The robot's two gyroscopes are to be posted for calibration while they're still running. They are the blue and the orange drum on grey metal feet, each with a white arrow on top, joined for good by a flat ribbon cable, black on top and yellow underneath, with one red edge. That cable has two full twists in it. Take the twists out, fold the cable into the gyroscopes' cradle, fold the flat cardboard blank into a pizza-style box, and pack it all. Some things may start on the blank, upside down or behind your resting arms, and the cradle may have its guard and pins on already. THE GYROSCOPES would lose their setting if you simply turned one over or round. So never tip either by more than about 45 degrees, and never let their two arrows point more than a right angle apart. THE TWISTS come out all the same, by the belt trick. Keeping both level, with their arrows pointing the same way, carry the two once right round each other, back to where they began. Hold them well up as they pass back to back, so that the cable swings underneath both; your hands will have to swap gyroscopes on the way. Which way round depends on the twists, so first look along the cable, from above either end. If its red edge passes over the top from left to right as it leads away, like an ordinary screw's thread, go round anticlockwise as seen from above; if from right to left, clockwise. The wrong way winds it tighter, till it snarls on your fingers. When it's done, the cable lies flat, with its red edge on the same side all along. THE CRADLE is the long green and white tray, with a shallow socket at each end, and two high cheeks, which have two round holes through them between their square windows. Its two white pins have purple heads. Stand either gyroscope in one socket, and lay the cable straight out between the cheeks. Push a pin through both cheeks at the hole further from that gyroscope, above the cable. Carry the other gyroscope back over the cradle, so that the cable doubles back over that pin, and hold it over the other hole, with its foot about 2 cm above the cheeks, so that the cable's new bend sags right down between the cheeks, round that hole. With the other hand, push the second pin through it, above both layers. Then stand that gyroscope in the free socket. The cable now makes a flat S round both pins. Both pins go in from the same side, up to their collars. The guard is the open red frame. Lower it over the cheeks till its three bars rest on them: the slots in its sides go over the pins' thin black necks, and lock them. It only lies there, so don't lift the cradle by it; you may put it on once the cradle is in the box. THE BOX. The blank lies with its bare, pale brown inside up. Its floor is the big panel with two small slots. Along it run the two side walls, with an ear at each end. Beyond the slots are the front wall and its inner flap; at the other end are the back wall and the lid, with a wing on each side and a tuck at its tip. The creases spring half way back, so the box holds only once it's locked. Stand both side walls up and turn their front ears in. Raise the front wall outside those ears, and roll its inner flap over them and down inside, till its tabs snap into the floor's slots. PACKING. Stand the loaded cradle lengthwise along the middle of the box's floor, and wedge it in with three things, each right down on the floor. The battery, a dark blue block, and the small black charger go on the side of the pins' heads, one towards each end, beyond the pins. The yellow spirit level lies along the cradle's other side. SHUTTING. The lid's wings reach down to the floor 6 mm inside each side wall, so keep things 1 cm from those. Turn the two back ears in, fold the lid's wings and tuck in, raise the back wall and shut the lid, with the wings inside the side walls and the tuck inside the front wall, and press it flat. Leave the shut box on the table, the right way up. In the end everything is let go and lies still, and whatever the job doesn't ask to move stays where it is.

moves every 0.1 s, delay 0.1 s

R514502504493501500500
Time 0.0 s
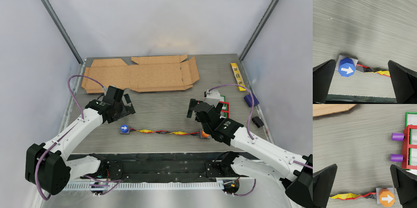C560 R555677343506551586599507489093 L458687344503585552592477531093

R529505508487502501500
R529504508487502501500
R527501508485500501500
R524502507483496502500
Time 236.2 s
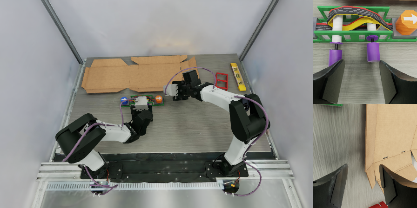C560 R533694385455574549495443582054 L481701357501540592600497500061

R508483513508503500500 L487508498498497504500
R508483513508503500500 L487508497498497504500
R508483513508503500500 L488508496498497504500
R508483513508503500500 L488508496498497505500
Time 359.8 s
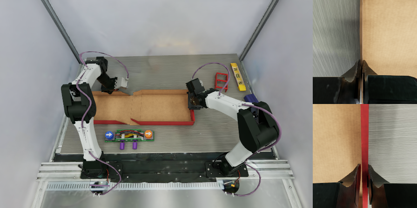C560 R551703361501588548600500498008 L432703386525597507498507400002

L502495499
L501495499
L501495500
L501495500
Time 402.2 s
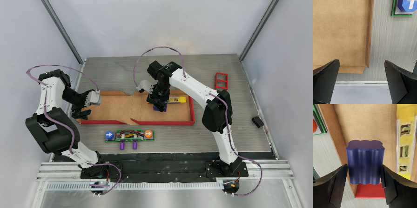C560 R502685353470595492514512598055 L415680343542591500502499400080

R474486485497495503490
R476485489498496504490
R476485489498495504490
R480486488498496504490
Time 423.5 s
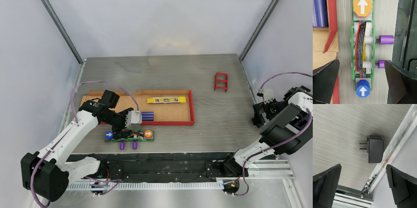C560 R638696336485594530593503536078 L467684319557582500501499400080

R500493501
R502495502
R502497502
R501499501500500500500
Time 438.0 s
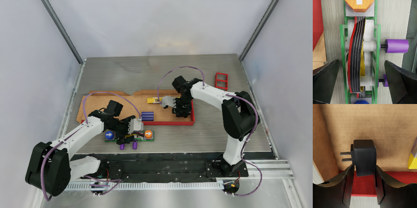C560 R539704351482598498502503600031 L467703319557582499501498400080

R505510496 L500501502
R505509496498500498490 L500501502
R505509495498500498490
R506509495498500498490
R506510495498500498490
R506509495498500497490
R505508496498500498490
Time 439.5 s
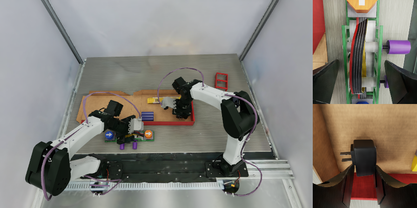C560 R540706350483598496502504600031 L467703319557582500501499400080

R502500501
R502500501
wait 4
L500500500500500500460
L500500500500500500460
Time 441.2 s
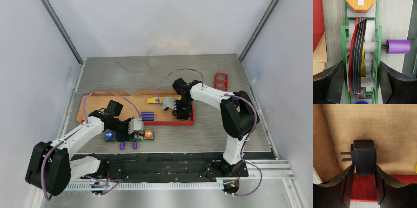C560 R540707349483598495502505600031 L467703319557582500501498400054

R503499500501499500512
R503499500501499500512
R502498501
R502497502
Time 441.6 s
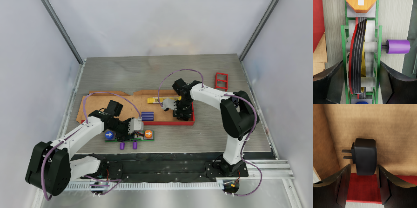C560 R540707349484598495502506600043 L467703319557582500501498400054

R502497502
R502497502 L500491501
R502497502 L500482500
R502482502 L500475501
R502467503 L501469503
R501452503 L503463505
R500453505503500501500 L506464508504501497490
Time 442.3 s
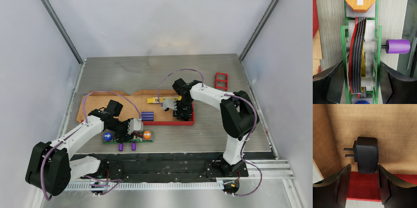C560 R541704348485599493501507600043 L465702316553585495502493400054

R505446506504502501500 L511453513506501495490
R510444505503505501500 L514443516508501494490
R519450512503511501500 L518433519508501493490
R526458518505517502500 L521429520508501493490
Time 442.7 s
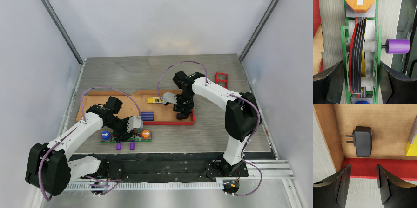C560 R541692352483598496504505600043 L465694318552586496503493400054

R533470521505523503500 L527436520506502493490
R535478524505526503500 L530446519504502494490
R533479528507528504500 L536460523502501494490
R530479532509528504500 L540468527503501495490
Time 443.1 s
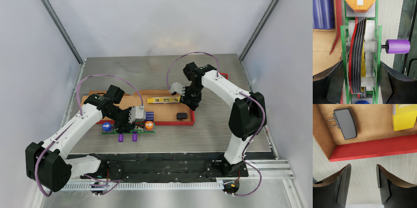C560 R552688358482598501526504596043 L471682324552585496502494400054

R528480534510528504500 L545471533505501494490
R527480536511528504500 L548471538507501493490
R519482529510521504500 L540470534509500491490
R519485530509521504500 L542469537510500490490
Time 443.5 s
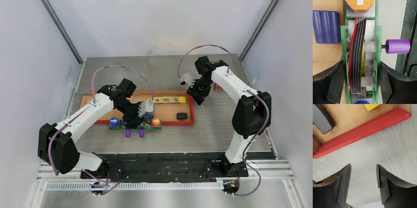C560 R561685365482598511550499587043 L480683330549587492501490401054

R520487531508522504500 L544468537510500490490
R517488528508519503500 L540468532509501491490
R521491531508521503500 L544468534509501490490
R523493531507522503500 L545467535509501490490
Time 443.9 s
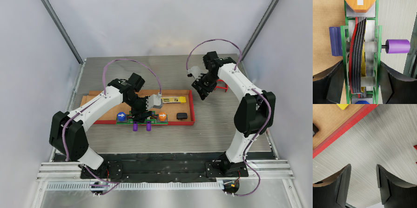C560 R567684371482597519564497577043 L487683337549587493502491400054

R518493528507519502500 L540466531509501490490
R522493532508521502508 L543466533509501490490
R523492533508522503508 L545465532509501490490
R519492530508519503506 L540464528508501491490
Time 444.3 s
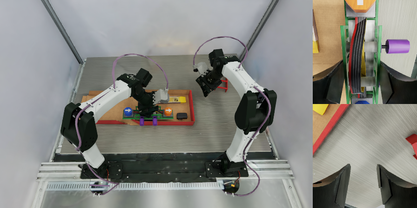C560 R574684378485596525579497562050 L497684346549587493502491400054

R523493532509521503506 L544464530509502490490
R525493532509523502506 L544464530508502490490
R520492530508519502500 L538463526508502491490
R524492534509522502507 L542464528508502490490
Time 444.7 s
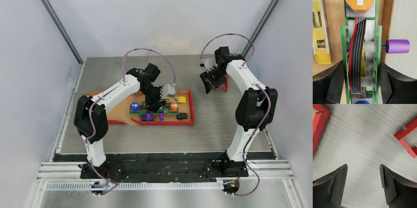C560 R580685383488595530588496548056 L504684353550587494502492400054

R527493535509524502507 L543463528508502491490
R522493530508520502505 L538462522508502491490
R526494532509522502508 L534468518508502490490
R528494534509524502508 L526474510507502490490
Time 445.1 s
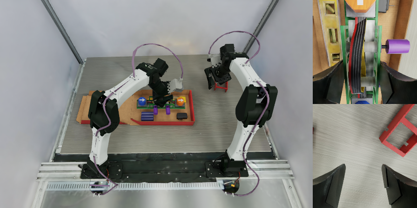C560 R586686389492594534595497531064 L512685360550587494501492400054

R532494539510527502514 L521472507507501491490
R537494543511529502509 L520468508508501490490
R528493532509523501506 L520464508509502489490
R526492530509521501508 L521461508509502489490
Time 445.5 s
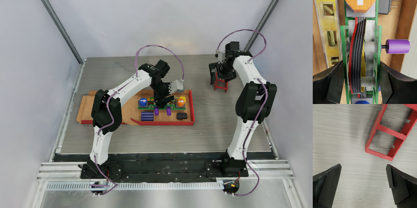C560 R595688398499592539600498508078 L512688360548587493502490400054

R522491528509520501508 L521461508509502489490
R523490529509519501505 L520461508509502489490
R520491523508516500500 L520461508509502489490
R519492520507514500508 L520461508509502489490
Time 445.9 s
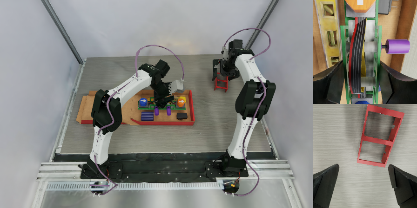C560 R600688403504591542600499492086 L512688360548587493502490400054

R517491519507513500508 L520461508509502489490
R516490520507512500506 L521461508509502489490
R517491518507512499500 L519462508509502489490
R516492516506511499500 L516467506508502490490
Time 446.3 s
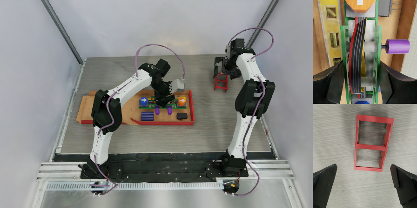C560 R602689406506590543599500485093 L514685361550586495501493400054

R516492515506510499500 L512473504506501492490
R515491516506510499500 L510473503505501492490
R515491514506509499500 L510473503505501492490
R513491512505508499500 L510473503505501492490
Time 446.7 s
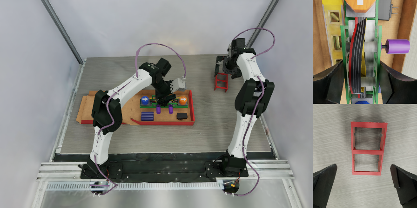C560 R604689408509589544598501479093 L515685361550586495501494400054

R511491510504506499500 L510473503505501492490
R509490509504505499500 L510473503505502492490
R508491507504504498500 L510473503505502492490
R508491505504504498500 L510473503505502492490
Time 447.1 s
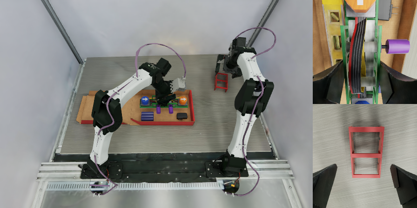C560 R605689409510589544597501477093 L515685361550586495502494400054

R508491505504504498500 L510473503505502492490
R508491505504504499500 L510473503505502492490
R507491505504504499500 L510474503505502492490
R507491505504503499500 L508477501504502493490
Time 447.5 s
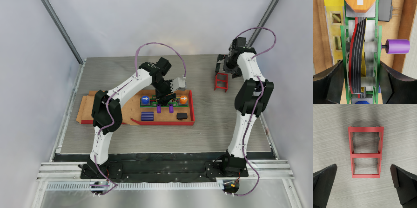C560 R605689409510589544597501476093 L516683362552585496501495400054

R508492505504503498500 L506482500504501495490
R508491505504503498500 L504484500504501496490
R508492505503503498500 L504484500504501496490
R508492505504503498500 L504484500504501496490
R507491505504503498500 L503484501504501496490
R507491505504503499500 L503484501504501496490
R508491505504503498500 L503484501504501496490
R507491505504503498500 L503484501504501496490
R507491505504503498500 L503484501504501496490
R507491505504503499500 L503485501503501496490
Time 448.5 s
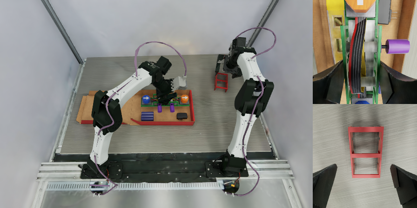C560 R605689409510589544597501476093 L516682362553584497501496400054

R508492505504503499500 L503488501503501496490
R507492505504503499500 L503494500
R507491505504503499500 L503500501
R507491505504503499500 L502503501
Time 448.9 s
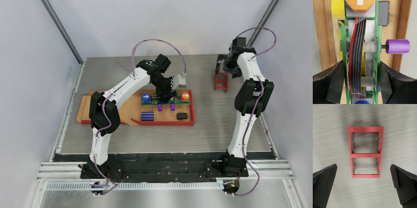C560 R605689409510589544597501476093 L517677362556583499500498400054

R507491505504503499500 L502505501
R507492505503503499500 L502505500
R506497504502502499500 L501511501
R505501503500501499500 L500516500
R504504502499500500500 L500520500
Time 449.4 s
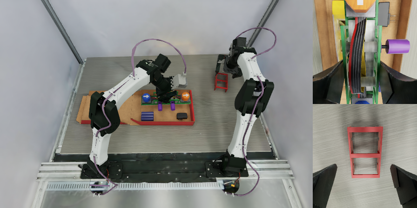C560 R605689409510589544597501476093 L517678362557582500500499400054

R504504502 L499520499
R504504501498500500500 L499520499
R503502502 L499518500
R503502502499499500500 L499519500
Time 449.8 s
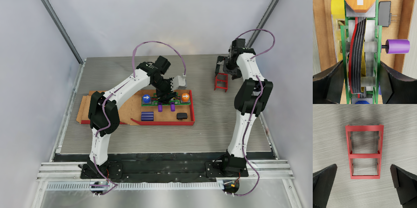C560 R605692408510591541597501476093 L517681362557582499500499400054

R502503501 L498521499
R502504501498498500500 L497520499
R502503501 L497517499
R502501502 L498513499
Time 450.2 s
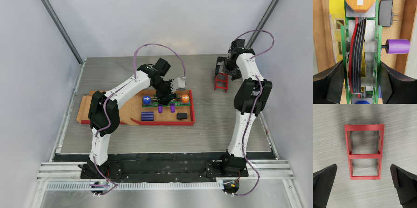C560 R605694408509592539597500476093 L517684362556583499500499400054

R502499502 L498510500
R502496503 L498509500
R502495504 L497509499
R502495504 L497509498
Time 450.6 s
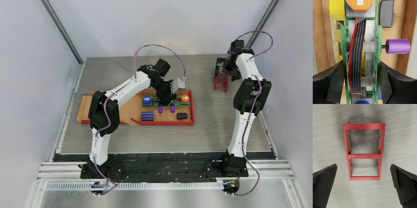C560 R605694408509592538597500476093 L517684362557582500500499400054

R502495504 L497510498
R502496503 L497510498
R502497502 L497510498
R502497502 L497510498
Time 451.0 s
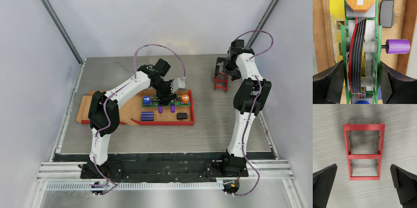C560 R605694408509592539597500477093 L517684362557582500500499400054

R502497502 L496510498
R501497502 L497510498
R501497502 L497510498
R501497502 L497510498
R501497503 L497510498
R501497503 L496510498
R501498502 L497509498
L497507499
L498504501
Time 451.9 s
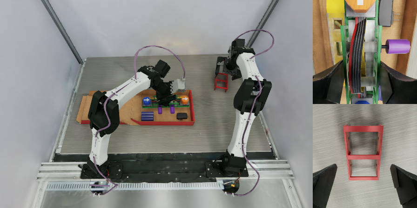C560 R606693409510591540597500477093 L517686362556583499500498400054

L498503501
L498504500
L498504500
L498504500
R500509500 L499509500
R499518500 L500514500
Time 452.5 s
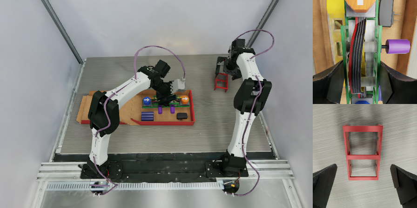C560 R606693408510591540597500477093 L517686362557582499500499400054

R499518500 L500513500
R499519500 L500515500
R500515504 L501514501
R500516504 L502515501499501501490
